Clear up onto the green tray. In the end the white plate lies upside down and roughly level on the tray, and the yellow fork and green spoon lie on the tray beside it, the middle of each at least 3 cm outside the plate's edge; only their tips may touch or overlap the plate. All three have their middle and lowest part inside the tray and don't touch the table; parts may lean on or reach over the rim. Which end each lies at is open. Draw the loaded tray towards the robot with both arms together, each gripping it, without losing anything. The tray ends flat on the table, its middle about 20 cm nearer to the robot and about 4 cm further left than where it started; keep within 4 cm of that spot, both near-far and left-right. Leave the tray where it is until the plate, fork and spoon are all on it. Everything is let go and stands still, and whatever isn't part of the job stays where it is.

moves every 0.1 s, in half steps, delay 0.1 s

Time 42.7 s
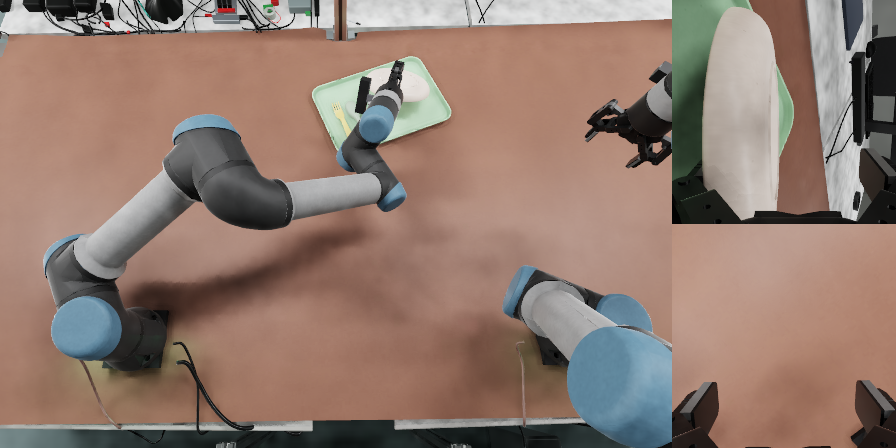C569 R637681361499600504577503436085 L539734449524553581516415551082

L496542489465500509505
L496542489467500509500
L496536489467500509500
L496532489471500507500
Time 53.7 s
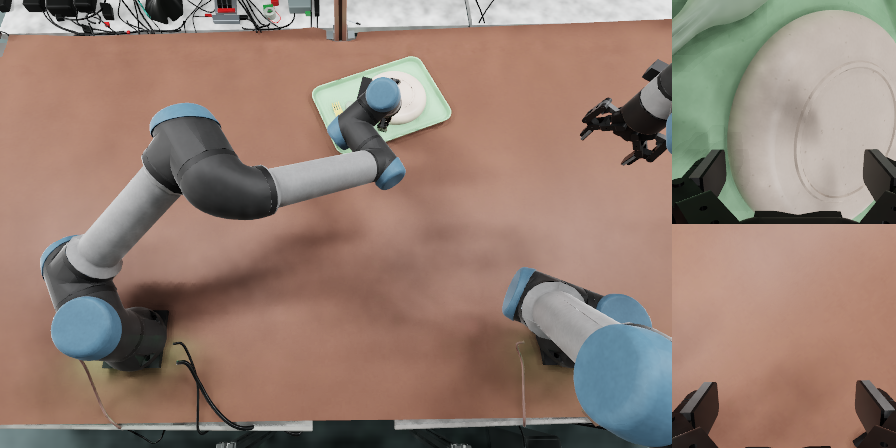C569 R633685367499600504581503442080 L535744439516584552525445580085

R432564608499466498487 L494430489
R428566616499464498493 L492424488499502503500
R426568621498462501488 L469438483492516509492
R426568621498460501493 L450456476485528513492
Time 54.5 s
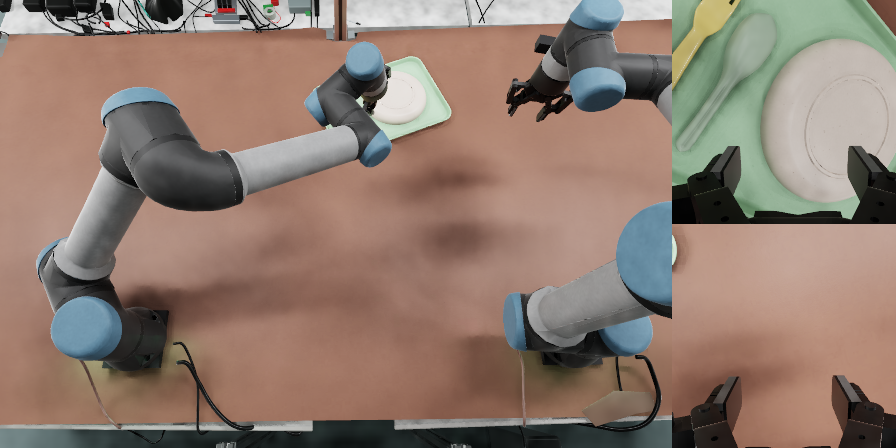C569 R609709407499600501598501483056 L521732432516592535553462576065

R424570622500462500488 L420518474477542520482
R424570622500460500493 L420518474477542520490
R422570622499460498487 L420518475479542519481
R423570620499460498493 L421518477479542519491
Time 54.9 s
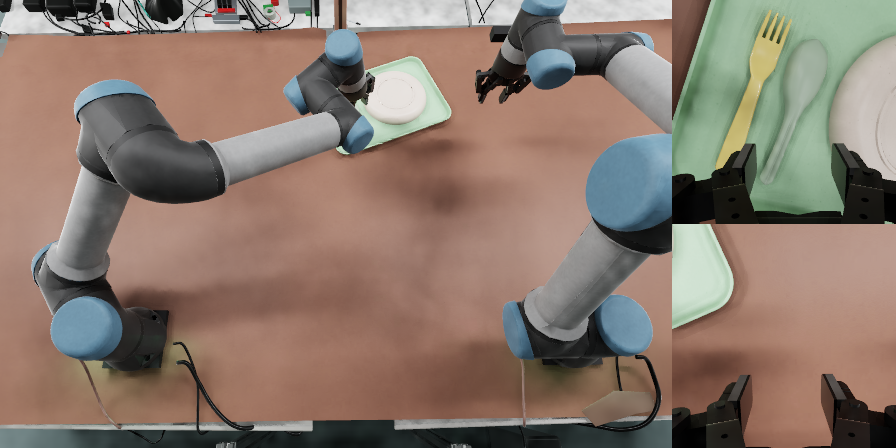C569 R593723432499600501599500510040 L505735426510598515577482561042

R425568619499462498488 L430516479480538517485
R426568617500462500494 L437514481482532516493
R435562599500468500490 L449510485485526513488
R445552583498472501500 L456508487489522510500
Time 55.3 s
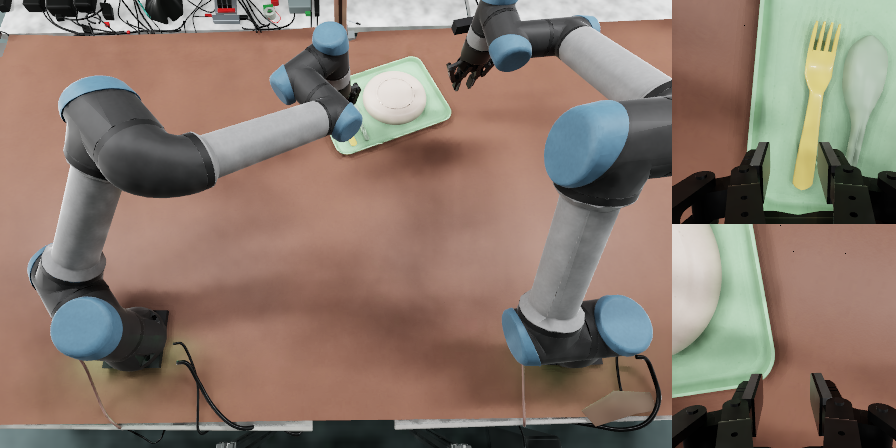C569 R582733450500600501595500530030 L495738423503600504588495547031

R462536557497482499495 L468506492492516507494
R472528543497486499500 L477504493494512506500
R485516520500494500500 L487502498497506503500
R492508507 L494500500
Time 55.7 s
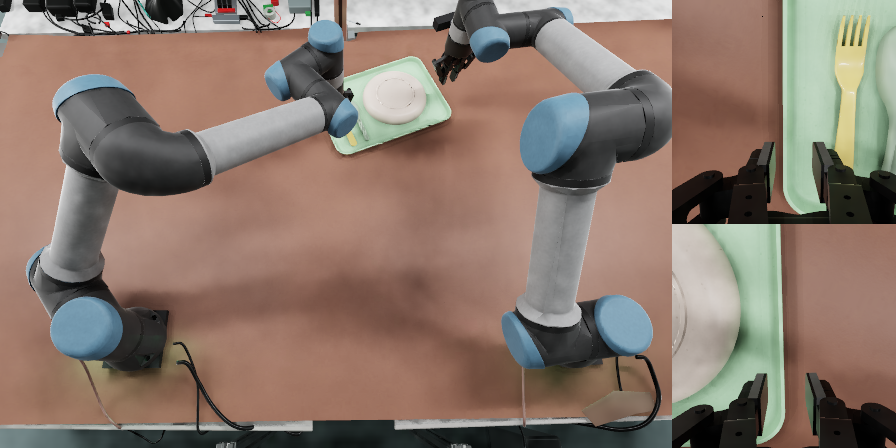C569 R577739458500600500592500539025 L491738421500600500592500539025

R497502499 L497502503
hold
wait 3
R497512499 L498516501
R496526499 L497528499
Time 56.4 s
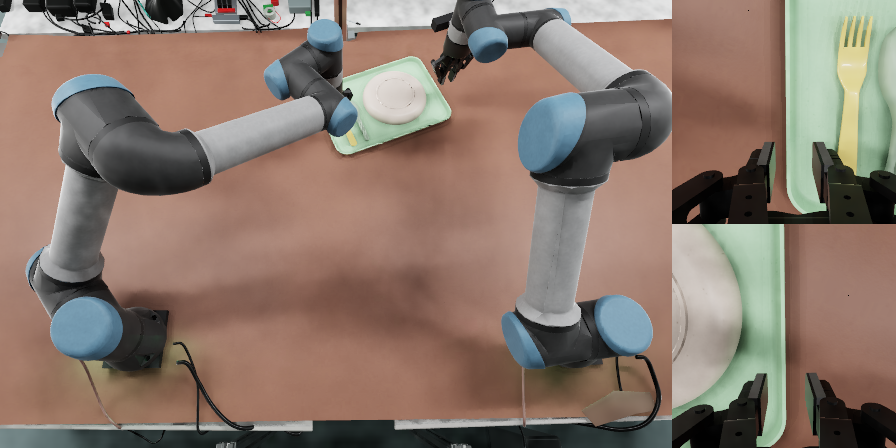C569 R577739458500600500592500539025 L491739422500600500592500539025

R495546497 L496548499
R495558497 L495558497
R496558495 L496560499
R497552497 L497550499
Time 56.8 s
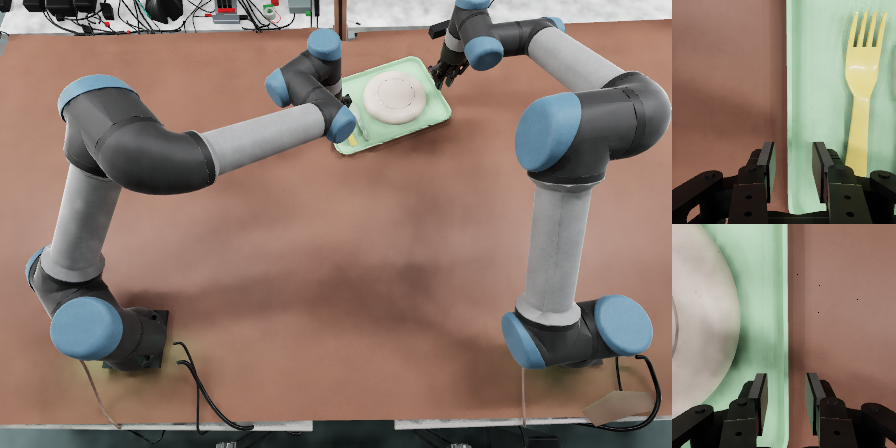C569 R576747458500600500592500539025 L490747422500600500592500539025

R497538497 L499538498
R499530498 L499528498
R499522496 L499522498
R499522498 L499520498
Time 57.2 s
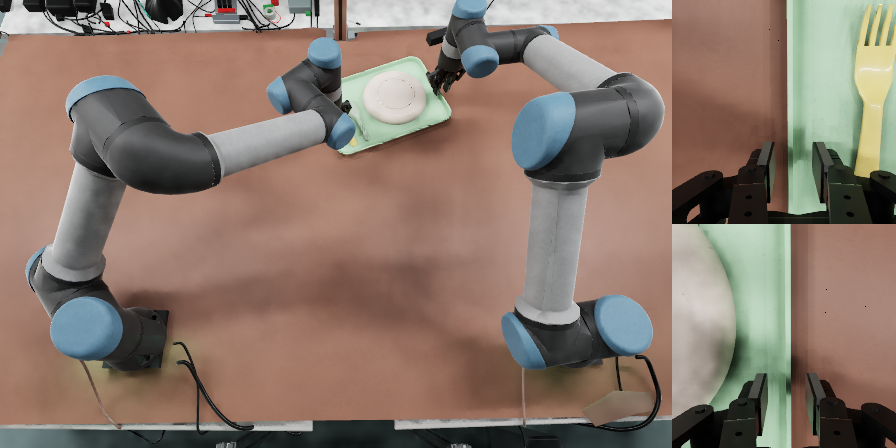C569 R576751458500600500592500539025 L490751422500600500592500539025

R499516498497500499489 L499516498500500500490
R501512497499500498489 L499510496500500500490
R501508497500500500487 L499508496501500502487
R499508498 L499506498
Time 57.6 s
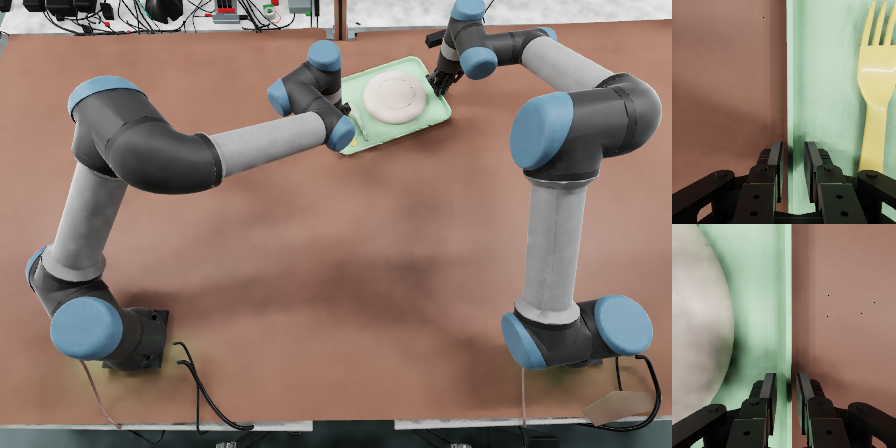C569 R576753458500600500592500539014 L490753422500600500592500539014

R497504499498500501494 L499504498500500500494
R500502500 L499504498
R502502499500500500495 L499504498500500500495
hold
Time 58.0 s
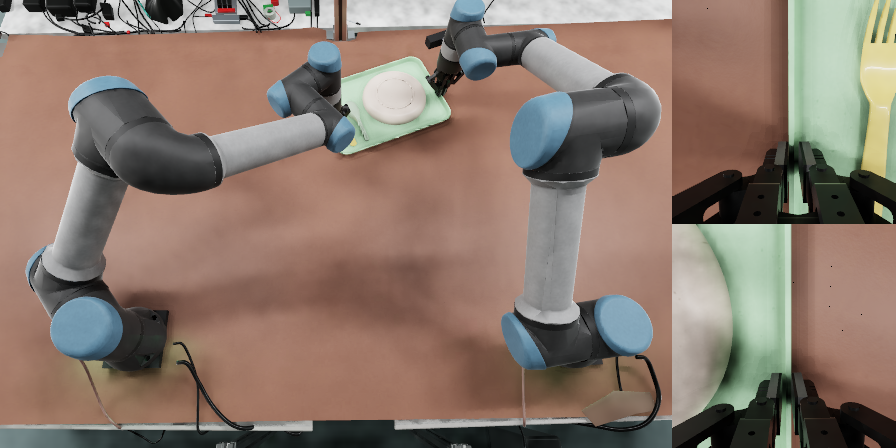C569 R576753458500600500592500539007 L490753421500600500592500539008

R500502500500500500495 L500500500500500500495
hold
R500502500500500500494 L500500500500500500490
R499502498500500500494
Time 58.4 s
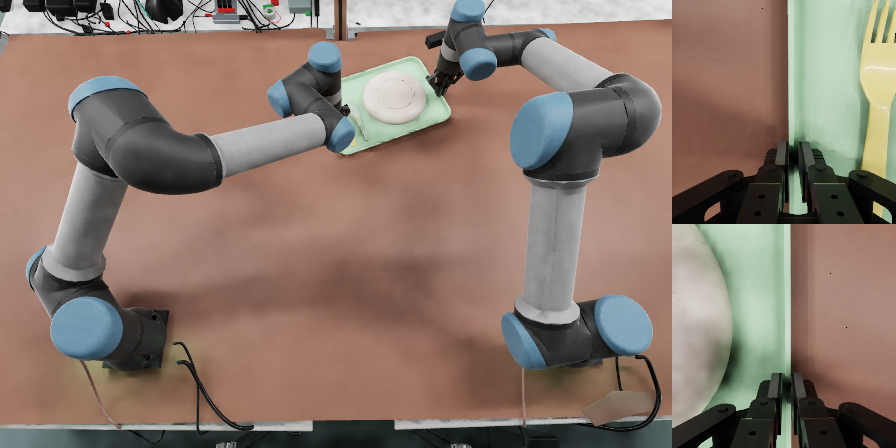C569 R576753458500600500592500539006 L490753421500600500592500539007

hold
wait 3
R499490498 L500490500
R499478498 L500478500
R499466498 L499464498
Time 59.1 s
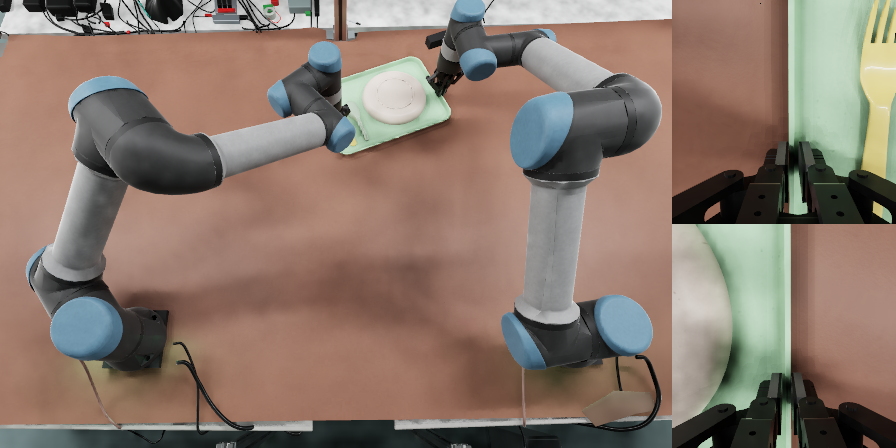C569 R576752457500600500592500539006 L490751421500600500592500539007

R499458498 L501458497
R495462478 L497464478
R493470460 L495472459
R490480444 L492482442
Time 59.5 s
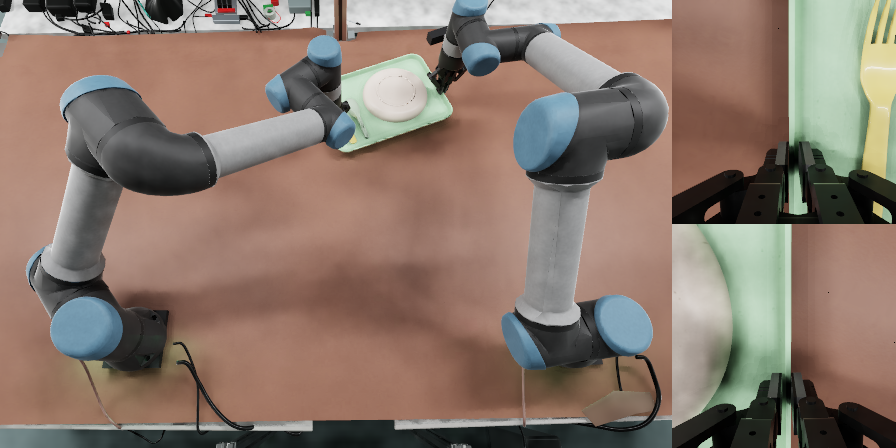C569 R575747452500600499592500539006 L489747416499600500592501539007

R490486442 L491488440
R489490440 L490492438
R489490440 L490492438
R491490440 L490492438
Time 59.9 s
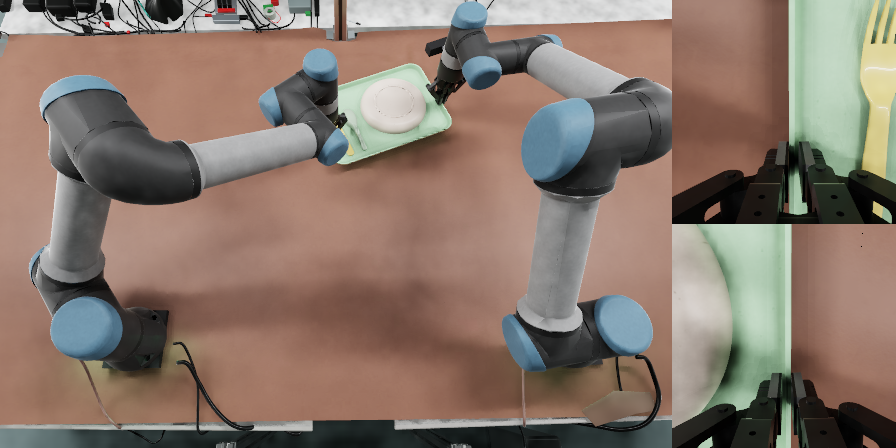C569 R573747441500600499592500539006 L487746405499600500592501539007

R488490439 L490494438
R490490438 L490494438
R489490440 L490494438
R489490440 L490494438
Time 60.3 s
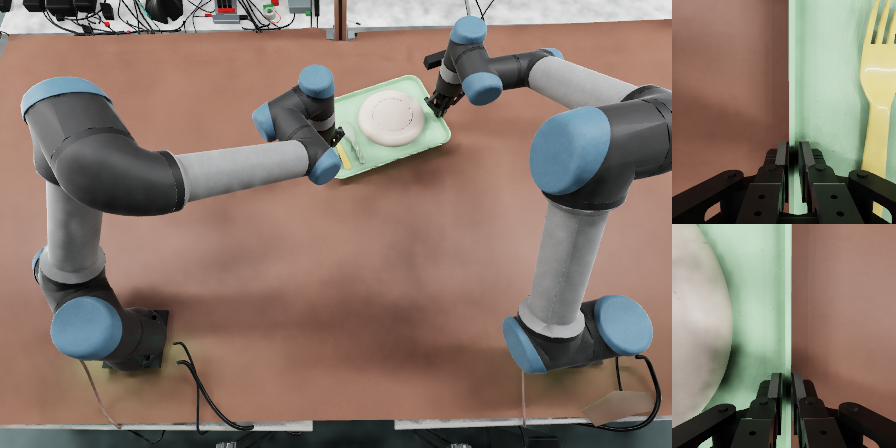C569 R571747430500600499592500539006 L486746394499600500592500539007

R489490440 L490494438
R490490438 L490494438
R490492438 L490494436
R488492439 L490494436
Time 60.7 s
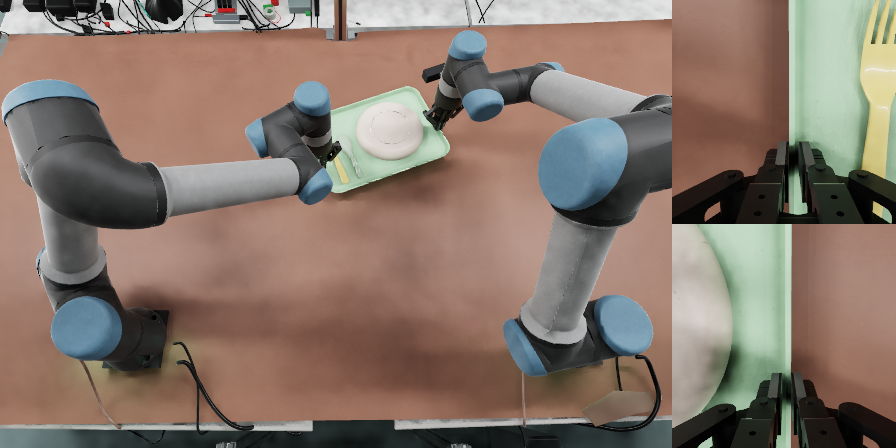C569 R570747418500600499592500539006 L484746382500600500592500539007

R488492439 L490494436
R490496444 L492500442
R492500450 L492504448
R495510470 L496514470
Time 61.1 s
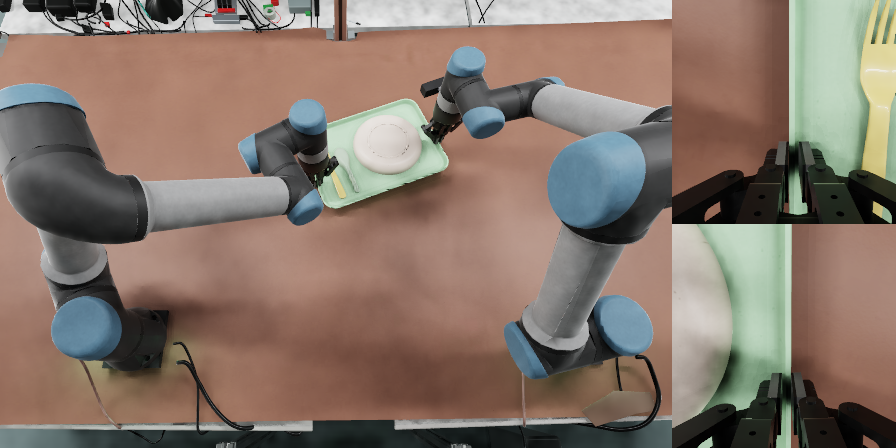C569 R568748408500600499592500539006 L482747372500600500592500539007

R496516487 L497518484
R498518501 L499520498
R498518501 L499518498
R500512500 L500516500
